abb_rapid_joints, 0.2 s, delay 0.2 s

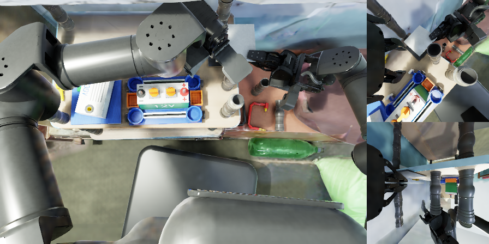R joints -43 -35 56 -44 76 -61 -53, 494 -142 39, 27 96 0, 0 0 100, 5. L joints -75 29 -86 -110 -19 33 -83, 462 12 126, 20 -10 -97, -67 71 -21, 61. Camera 168 55 730, 16 1 -99, 5 -100 0
T_ROB_R: MoveAbsJ [-43.2,-35.4,55.9,-44.2,76.4,-61.3,-52.7], vmax, fine, tool0;
T_ROB_R: g_MoveTo 4.9;
T_ROB_L: MoveAbsJ [-74.8,29.3,-85.5,-109.5,-19.3,33.4,-83.4], vmax, fine, tool0;
T_ROB_L: g_MoveTo 61.1;

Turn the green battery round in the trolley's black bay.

T_ROB_R: g_MoveTo 0.0;
T_ROB_L: MoveAbsJ [-78.5,35.8,-88.6,-116.7,-19.9,17.2,-81.6], vmax, fine, tool0;
T_ROB_L: g_MoveTo 80.1;
